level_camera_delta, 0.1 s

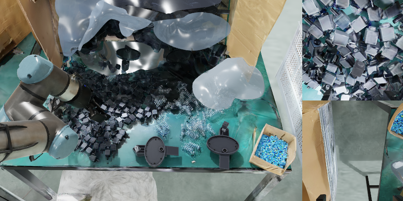R 553 430 351, 3 88 47, -100 0 6, 88. L -203 768 498, 37 91 19, -45 0 89, 71. Camera 842, -4 82 57, 100 5 0

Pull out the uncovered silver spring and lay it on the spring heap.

L500495501501500499517
